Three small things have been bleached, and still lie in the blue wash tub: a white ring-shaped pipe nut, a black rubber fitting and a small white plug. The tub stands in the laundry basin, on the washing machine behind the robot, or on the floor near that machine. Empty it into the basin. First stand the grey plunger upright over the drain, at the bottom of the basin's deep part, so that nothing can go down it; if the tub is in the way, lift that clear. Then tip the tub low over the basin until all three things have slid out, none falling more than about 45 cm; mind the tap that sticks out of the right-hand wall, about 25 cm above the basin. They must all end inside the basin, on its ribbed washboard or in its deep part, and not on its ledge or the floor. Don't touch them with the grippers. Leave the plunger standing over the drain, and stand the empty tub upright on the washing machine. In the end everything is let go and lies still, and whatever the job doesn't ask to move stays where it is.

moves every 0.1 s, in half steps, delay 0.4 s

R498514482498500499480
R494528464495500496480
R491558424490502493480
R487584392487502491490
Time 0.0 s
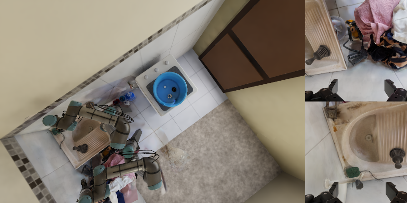C587 R297772214458589481543500410087 L359768083456588480541500409087

R486608359482504487493
R484628333482504484500
R485640319480506483500
R485648309478506482500
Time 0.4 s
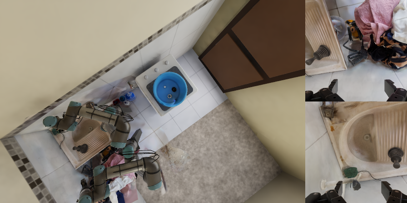C587 R296776209460589479542497409067 L359768083456588480541500409087

R483654308478508482500
R481658307478508482500
R478662312478510482500
R474666316480510480500
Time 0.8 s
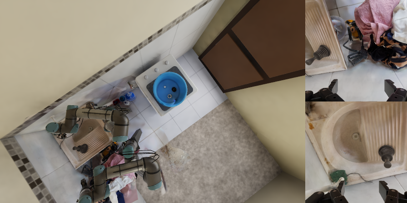C587 R293791189465589472540487409067 L359768083456588480541500409087

R473666328480510480500
R472664337480510480500
R477642365482508484500
R481622390485506487500
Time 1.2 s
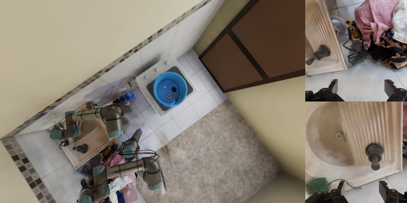C587 R290810167470589465535476409067 L359768083456588480541500409087

R488584427490504493500
R494554454494502495500
R498530476
R499516487
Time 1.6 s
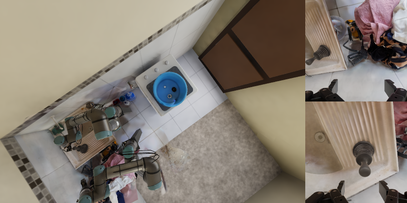C587 R287828148475588459530467410067 L359768083456588480541500409087

R500508493
R501504496
hold
hold
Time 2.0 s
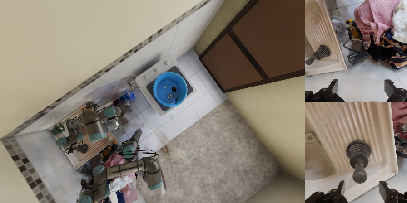C587 R286834143476587457528464411067 L359768083456588480541500409087

hold
hold
hold
R496512495
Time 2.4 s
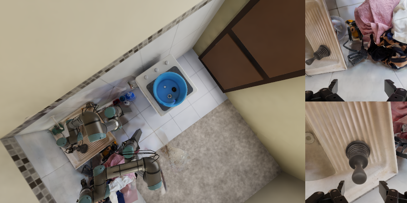C587 R286835143477587457528464411067 L359768083456588480541500409087

R491524489
R484548478
R476568468
R474578461
R473584459
R477572464
R481562469
R485542479
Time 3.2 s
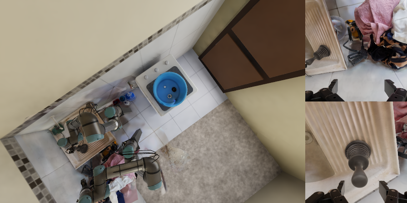C587 R284841140477587457528463411067 L359768083456588480541500409087

R489524487
R493512493
R495504496
R496502499
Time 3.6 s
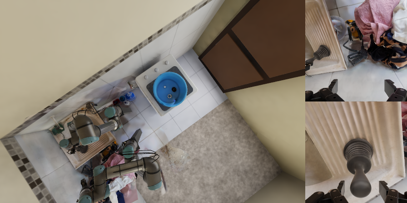C587 R282850135477587457528463411067 L359768083456588480541500409087

hold
hold
hold
hold
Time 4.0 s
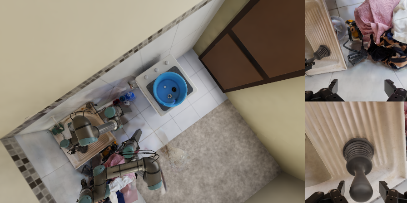C587 R281851135477587457528463411067 L359768083456588480541500409087

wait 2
R500500500500502500460 L500500500500500500474
R500500500500502500460 L500500500500500500474
R500500500500502500460 L500500500500500500474
hold
R503500500500500500460 L500500500500500500489
R503500500500500500460
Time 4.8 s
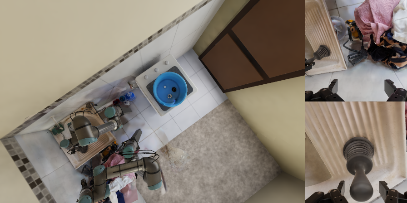C587 R281851135477587457528464411067 L359768083456588480541500409087

R503500500500500500460
R503500500500500500460
hold
hold
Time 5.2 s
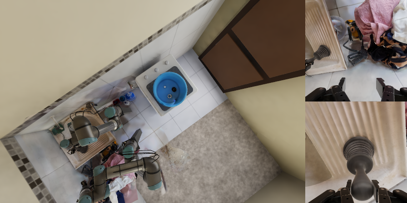C587 R281851135476587457527464411041 L359768083456588480541500409061

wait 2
R497488508 L523504502505494496500
R495476514502500501490 L546506504511490491500
R494458540509506501490 L598512511523478482500
R489444563513512502490 L640516517533466475500
R490438596522522504490 L683520526542456466500
R491436622528530505490 L713522533548446461500
R494456641534538507490 L732522541552440456500
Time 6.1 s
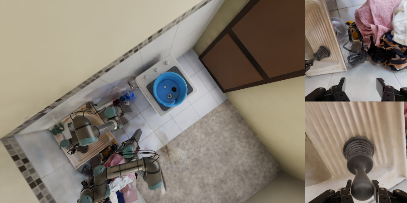C587 R281850135476587457527464411041 L362769083458589481542501409061

R499476655539540511490 L741522548553436454500
R499506659541542512490 L746522556551432453500
R499532659541542515490 L746520562551430450500
R500546648538538515490 L745520568547428448500
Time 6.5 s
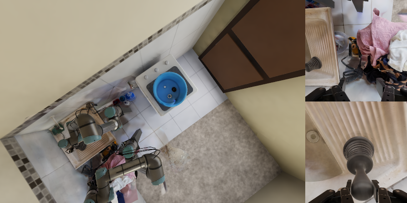C587 R280843147471590468519473406041 L385772086475596492560509420061

R499554635536536516490 L744518572546428447500
R500546606528528513490 L741518580544426446500
R500538579520520510490 L737516585543426444500
R500526552513514507490 L735514591544424443500
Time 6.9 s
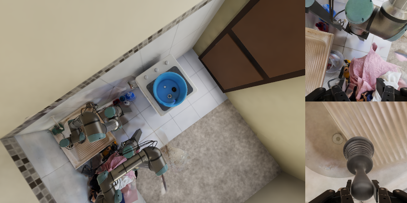C587 R280843163464592487506488401041 L410774091493600506579509439061

R499516532508508503490 L734512597542424442500
R500508517503504502490 L729510603542424442500
R499504509 L727508609540426440500
R498504506 L724508617540426440500
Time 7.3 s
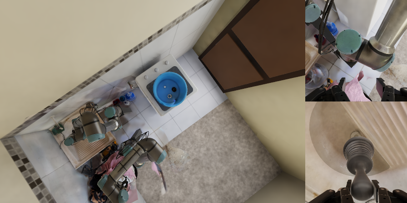C587 R280849177458591503494500400041 L440777099511596524594498467061

R498502503 L722508620540426440500
R498502503 L717506627540428440500
L716506631539428442500
L712506637536430442500
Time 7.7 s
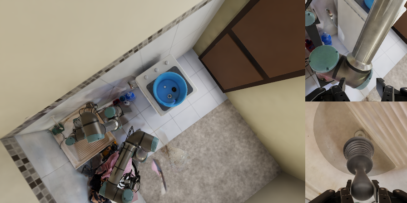C587 R280850179457590506491502400041 L471779112523585548597474499061

L707506644534432443500
L702508650528436441500
L699510658525438442500
L692512665520442441500
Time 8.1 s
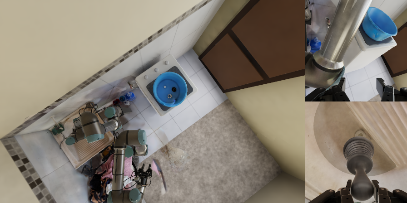C587 R280850180457590506491502400041 L498780126525569568584449521061

L687514672519444440500
L680514679514444439500
L676514683512446439500
L667516689509446440500
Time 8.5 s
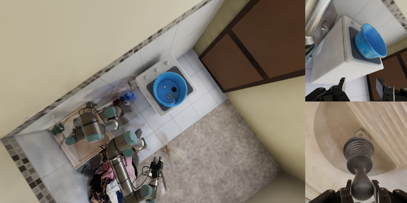C587 R280850180457590506491502400041 L519780141521557579564431533061

L661516694506446440500
L653520701503446441500
L645522706499444443500
L635526713495444445500
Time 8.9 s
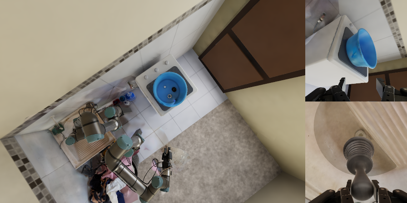C587 R280850180457590506491503400041 L541782161515547587536416540061

L624528718491442447500
L612534724486442451500
L602538728479442453500
L588544734471444455500
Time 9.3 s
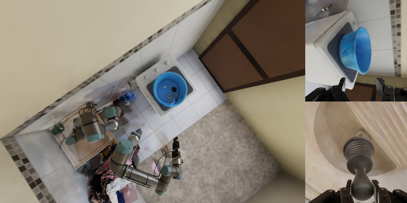C587 R280850180457590506491503400041 L562785187504544590502410544061

L577550735464444457500
L566556737454448457500
L559560737447450457500
L550566735438454456500
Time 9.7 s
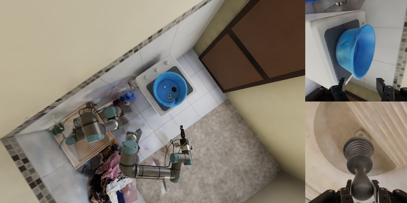C587 R280850180457590506491502400041 L576789213492550586473416546061

L544572734432458454500
L535574722431464453500
L530574709430468450500
L523564674438476456500
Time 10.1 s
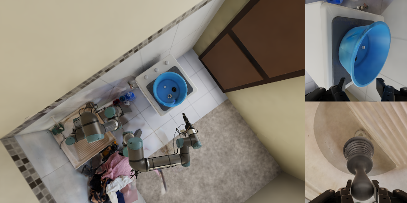C587 R280850180457590506491502400041 L583796241485568572448432552061

L517554640449480461500
L510536596465488473500
L505522558478492482500
L504512532488496489500
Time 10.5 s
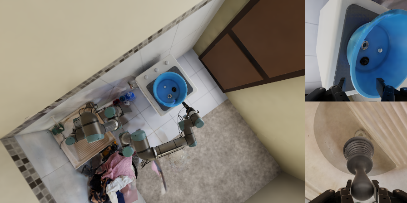C587 R280850180457590506491502400041 L588805266491588547429461559062

L501506516494498495500
L501504508
L501504506
L500502503
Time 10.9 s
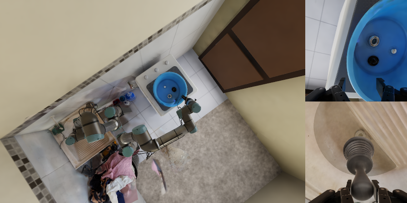C587 R280850180457590506491502400041 L589808277498594535423477559062

hold
hold
hold
hold
